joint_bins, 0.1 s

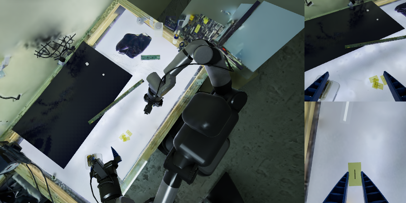R joints 51 -174 -68 -110 51 -41 56, 299 28 41, -7 29 -96, 98 22 -1, 22. L joints 19 72 68 -115 -72 -82 -76, 335 406 249, 73 -32 -60, -41 -91 -1, 101. Camera 225 126 1114, 8 -11 -99, -81 -59 0

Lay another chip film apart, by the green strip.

126 125 131 127 129 133 138 44 128 128 128 128 128 128 128 255
